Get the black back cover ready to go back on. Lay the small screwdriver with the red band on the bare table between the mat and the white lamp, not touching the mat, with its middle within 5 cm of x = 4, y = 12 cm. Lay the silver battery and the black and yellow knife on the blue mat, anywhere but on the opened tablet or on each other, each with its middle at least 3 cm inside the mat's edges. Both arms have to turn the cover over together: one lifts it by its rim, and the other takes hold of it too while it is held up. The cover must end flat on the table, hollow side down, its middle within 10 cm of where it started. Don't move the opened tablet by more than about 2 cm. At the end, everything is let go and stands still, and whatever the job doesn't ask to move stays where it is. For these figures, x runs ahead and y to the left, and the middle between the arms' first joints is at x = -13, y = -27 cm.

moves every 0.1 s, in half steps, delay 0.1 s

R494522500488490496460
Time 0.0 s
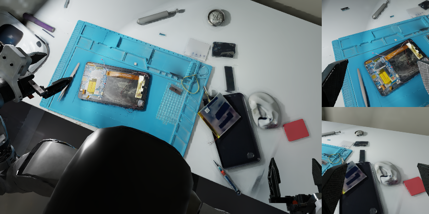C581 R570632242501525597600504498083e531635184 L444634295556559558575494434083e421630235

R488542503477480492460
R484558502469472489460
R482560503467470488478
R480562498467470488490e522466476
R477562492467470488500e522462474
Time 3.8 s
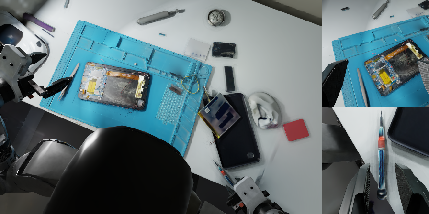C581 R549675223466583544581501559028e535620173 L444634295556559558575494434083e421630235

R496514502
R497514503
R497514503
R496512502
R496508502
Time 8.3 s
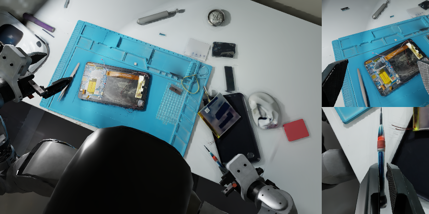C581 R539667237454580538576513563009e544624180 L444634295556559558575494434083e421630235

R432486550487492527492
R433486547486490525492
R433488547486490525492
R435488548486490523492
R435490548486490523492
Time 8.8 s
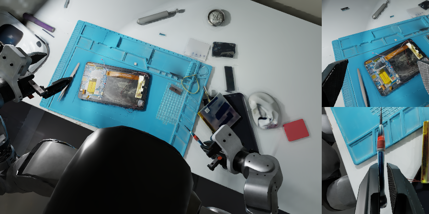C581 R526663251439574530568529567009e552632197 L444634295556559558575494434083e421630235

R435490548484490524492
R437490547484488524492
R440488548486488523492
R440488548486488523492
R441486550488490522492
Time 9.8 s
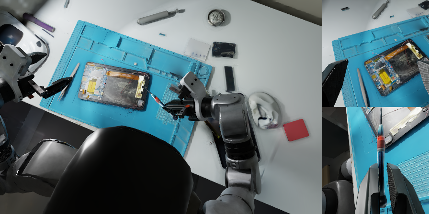C581 R503659275417555510547559566009e546637232 L444634295556559558575494434083e421630235

R471482529498492512492e494484537
R470480532501492513492e493482540
R473482524501492513492
R476484521502494510492
R478482520503492507492
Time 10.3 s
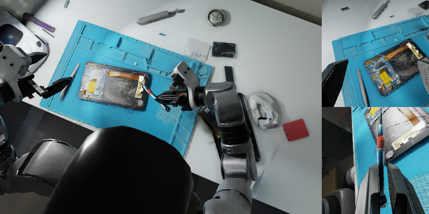C581 R498659279414550507542563565009e544636238 L444634295556559558575494434083e421630235

R481480516503494507492
R483480516503494507492
R484480513505494507492
R485478515505494507492
R484478513505494507492
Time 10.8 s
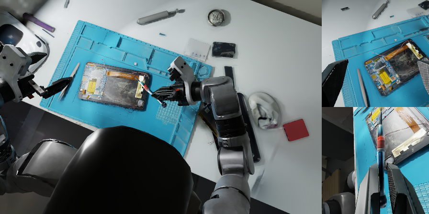C581 R496659282412548505540566564009e542635241 L444634295556559558575494434083e421630235

R487480512504494505492
R488480507506494504492
R490480506506494504492
R492480506506494504492
R492480506506494504492
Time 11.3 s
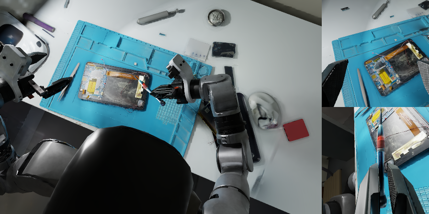C581 R496659283412547504539567564009e542634242 L444634295556559558575494434083e421630235

R491480504508494503492
R493484503505496502492
R494490502
R498494501
hold
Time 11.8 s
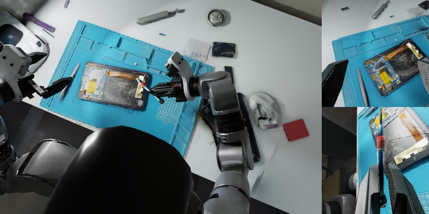C581 R495656283411546503536565567009e542634243 L444634295556559558575494434083e421630235

hold
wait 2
L503500501501502502500e500500500
L508500503504508505500e500500504
L516500508508516510500e499500509
L527500513513524516500e498500516
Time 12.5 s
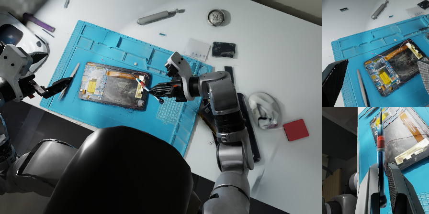C581 R494656283411546503536565567009e542633243 L446634295558558557572496431083e421630236

L533502517518532523500e498498520
L544502517522538528500e496498523
L552504516525546531500e495496526
L559506513527552534500e497496529
L566508508530558535500e498496531
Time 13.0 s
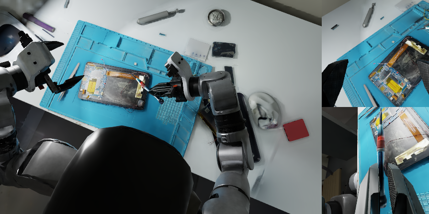C581 R494656283411546503536565567009e542633243 L455635299562561549547521414083e420630241

L567510501532560537500e498496531
L570514491534564536500e499494529
L569518485534566536500e499494529
L569520478533566534500e499494530
L564522472533566532500e501494530
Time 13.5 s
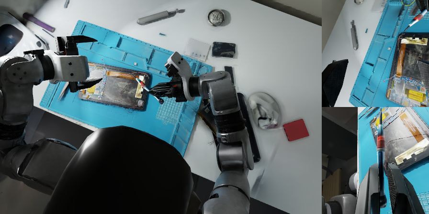C581 R494656283411546503536565567009e542633243 L469637297566567534496549413083e420629247

L555524467530564531500e500492526
L548526463528562527500e501492523
L541528462525556524500e500492522
L531526466522550521500e501494519
L525520470518542517500e501494517
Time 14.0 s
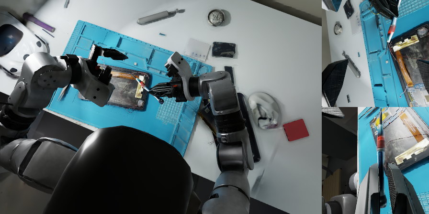C581 R494656283411546503536565567009e542633243 L479643290564574520451559436083e420627252

L518514475513532512500e501496513
L511510485507520508500e501496508
L506504493506510504500e500498506
L504498498503506501500
hold
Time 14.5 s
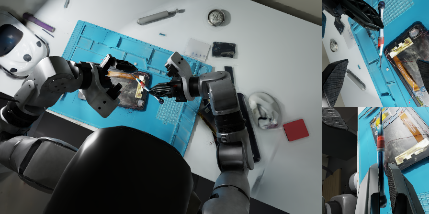C581 R494656283411546503536565567009e542633243 L481645287562577515439559448083e420627254

hold
hold
hold
L507508501500500500460
L513516501500500500460
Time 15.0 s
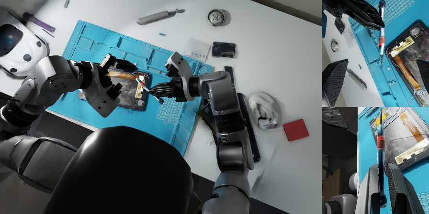C581 R494656283411546503536565567009e542633243 L481645287562577515438559448070e420626255

L517522504502498499460
L516520502500498500473e496490506
L514518503500498500485e495488509
L512518504500500500495
L514516503
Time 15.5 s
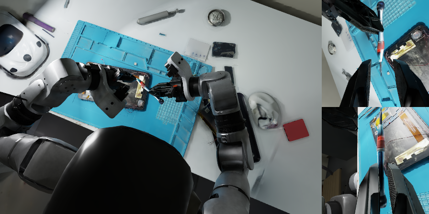C581 R494656283411546503536565567009e542633243 L484649287562577514438559448025e420626256

L512514504
L512512502
L510510503
L508508503
L508506503
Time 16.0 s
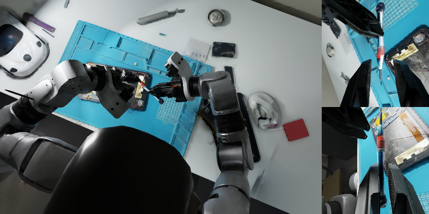C581 R494656283411546503536565567009e542633243 L486652288562577514438559449025e421627257

L508506503
L508506503
L508506503
L510506503
L510506503
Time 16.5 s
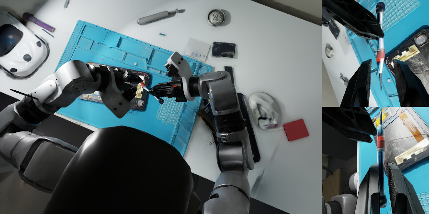C581 R494656283411546503536565567009e542633243 L488654288562577514438559448025e422628257

L507506501
L507506501
L508506503
L510506503
L510506503
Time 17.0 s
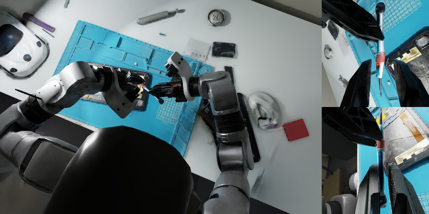C581 R494656283411546503536565567009e542633243 L489655288562578514438559448025e423629258

L507504501
L505500502
L503498503
L503498501
L503498501
L504496500
hold
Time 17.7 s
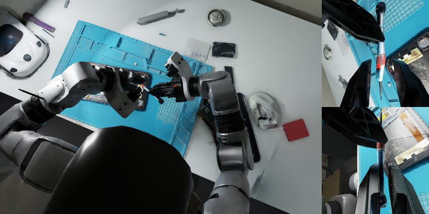C581 R494656283411546503536565567009e542633243 L489656288562577514438559448025e424629258

hold
hold
hold
L500500500500500500475
L500502500500500500475
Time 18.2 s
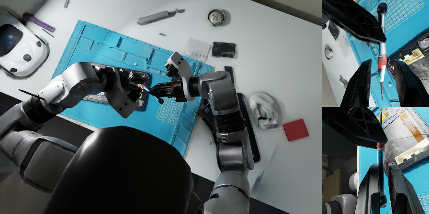C581 R494656283411546503536565567009e542634243 L490656288562577515439560448012e424629258

L500502500500500500488
L500502500500500500490
L500502500500500500490
L500502500500500500490
R501500502500500500524
R500500500501500502524
R501500502500500500517
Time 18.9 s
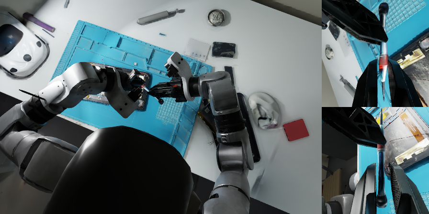C581 R494656283411546503536565567022e542634243 L490656288562577515439560449010e424629258

hold
hold
hold
hold
R525488498
R550476497
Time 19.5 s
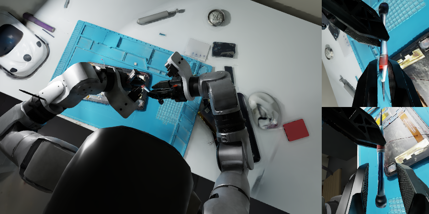C581 R495656283411546503536565567031e544633242 L490656288562577515439560449010e424629258

R573476488504506490500
R572478481508508484500
R574480474509510479500
R550488484505506487500
R551490483505508485500
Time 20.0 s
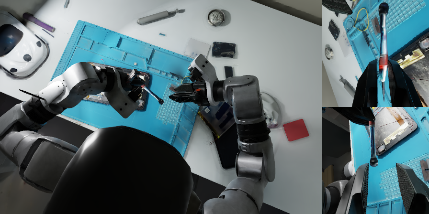C581 R511652280418556510547557567031e553629237 L490656288562577515439560449010e424629258

R559490480506510482500
R578490474507512475500e550468454
R553490482507508484500e536474466
R556490484507508484500
R560490482508508482500
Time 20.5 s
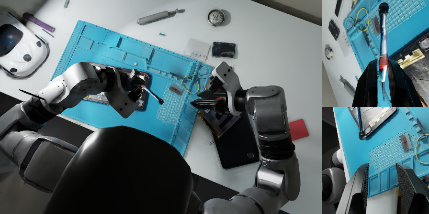C581 R523651276427566516558548566031e561624230 L490656288562577515439560449010e424629258

R582490477509514475500
R554490484508510484500
R557490485510510483500
R569488485511510478500
R587488480510512472500
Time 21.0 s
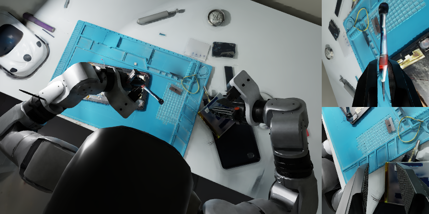C581 R538649271439575525569535563031e565620222 L490656288562577515439560449010e424629258

R562490488509508479500
R565490489509510479500
R576490484510512477500e510466455
R588488481510514472500e509460449
R565486491511512480500
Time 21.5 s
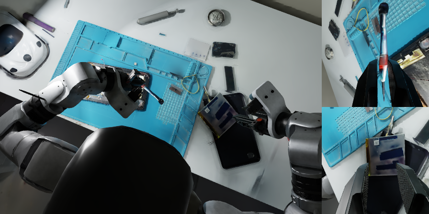C581 R553648266455584532578519559031e568614213 L490656288562577515439560449010e424629258

R553486493511510485500
R553488491508510484500
R555488491506510482500
R549490493507508484500
R545492494505508485500
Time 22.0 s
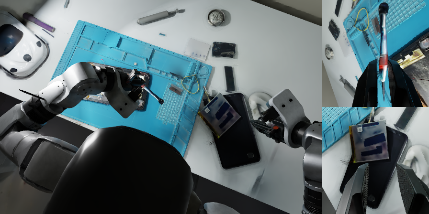C581 R560647264463585538582511557031e568611207 L490656288562577515439560449010e424629258

R539492495504508488500
R535492496504506488500
R533494495503506490500
R533494495502506488500
R532494493502506488500
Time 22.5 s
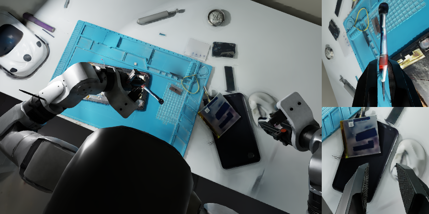C581 R564646263467586540583506555031e568610205 L490656288562577515439560449010e424629258

R530494494502506488500
R526494496503506490500
R523496497501506493500
R521496498500504494500
R519496499500504494500
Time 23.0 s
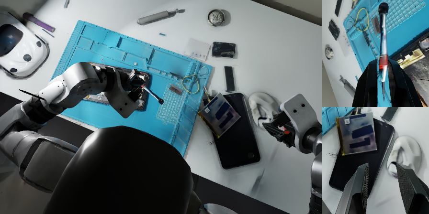C581 R566646263469586541584504554031e568609204 L490656288562577515439560449010e424629258

R516498498500504494500
R516498496500504494500
R513498499
R508498499
R506498500
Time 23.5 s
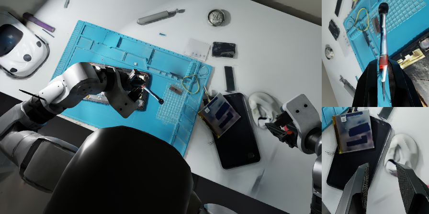C581 R568645262472587541585502553031e568609204 L490656288562577515439560449010e424629258

hold
hold
hold
hold
L497500508498494501490e500500500
L485498528497482499490e500504496
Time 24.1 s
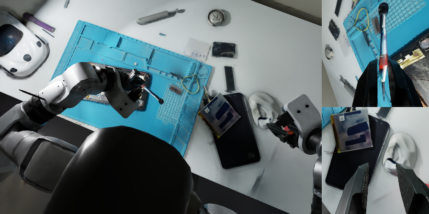C581 R568645262473587541585502553031e568609204 L490656289562577515439560448010e424630257

L467496557495460498490e503508490
L442496584491440495490e504514483
L412496603488420492490e504516479
L381500609484404487490e505518474
L351504600478394483490e505518470
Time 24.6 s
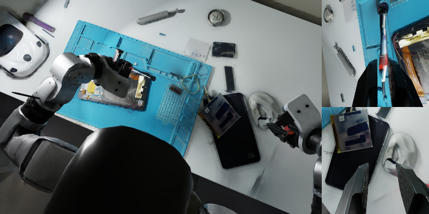C581 R568645262473587541585502553031e568609204 L477656304555576536472557423010e425633254

L326512582474384478490e507518469
L310520554470380473490e508518467
L305530519467382468490e509516464
L309536487467386468490e509514464
L324538462469394467490e507512465
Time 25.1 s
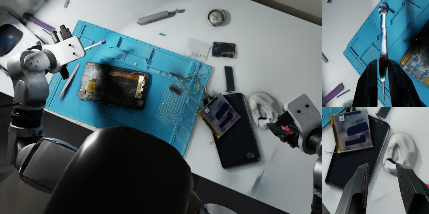C581 R568645262473587541585502553031e568609204 L444661314532578554546537419010e427636247

L351540442474404468490e509510468
L379536437479418470490e508508471
L410528444484436476490e504504479
L444516463489460485490e501500487
L472508479493482494490e500500494
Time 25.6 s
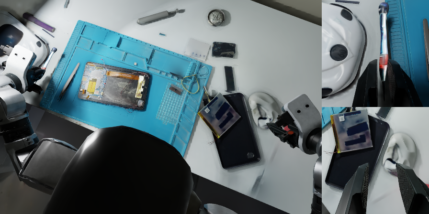C581 R568645262473587541585502553031e568609204 L416669303514583554593509463010e429639240

L490502491497494499490
L496500495
L497500497
hold
hold
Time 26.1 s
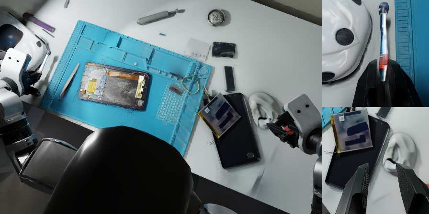C581 R568645262473587541585502553031e568609204 L415669302514583554594507466010e429639240

L499506498
L500512500
L500518500
L499522498
L502520499
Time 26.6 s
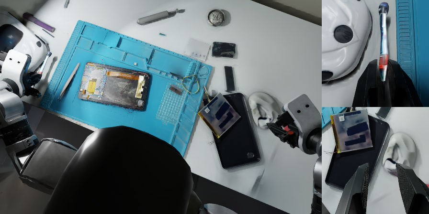C581 R568645262473587541585502553031e568609204 L414671301513583554594508466010e429639240

L503516503e496496495
L503516503e494496496
L505512502
L503512503
L503512501
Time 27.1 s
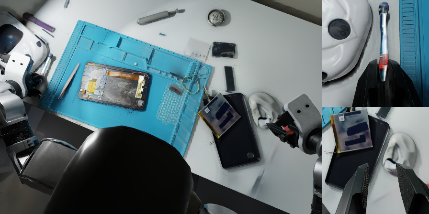C581 R568645262473587541585502553031e568609204 L414674301512584554594508466010e429639239

L504512500
L504510500
L504512500
L504512500
L507512501
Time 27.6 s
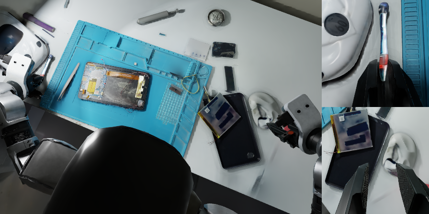C581 R568645262473587541585502553031e568609204 L414676301512584553594508466010e430639239

L505510502
L505512502
L505512502
L506512500
L506510498
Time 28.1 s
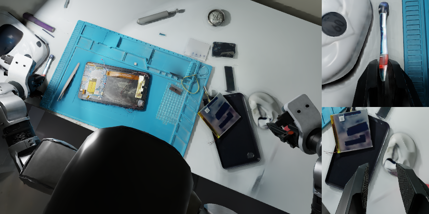C581 R568645262473587541585502553031e568609204 L414677302512583554593509465010e430640239

L506508498
L506508498
L506508498
L506508498
L505508496
L505508496
L505508496
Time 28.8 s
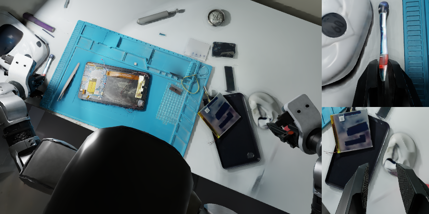C581 R568645262473587541585502553031e568609204 L414677302512583554593509465010e430640239

L505508496
L505508496
L505508496
L505508496
L505508496
L505508496497500497514
L505508496497500497514
L505506496497500497511
L506502498
L505502496
L506502498
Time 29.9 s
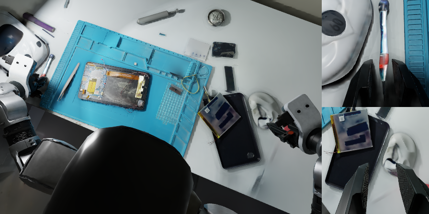C581 R568645262473587541585502553031e568609204 L414678302512583554594509466022e430640239

hold
L502490499
L500476500
L498466501
L492456506504500505500
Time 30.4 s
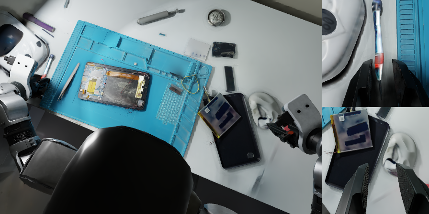C581 R568645262473587541585502553031e568609204 L416677301515584551594504465022e430639239

L488452507505500507500
L486454508505500507500
L488454507505500507500
L488454507505498507500
L488452507505498507500
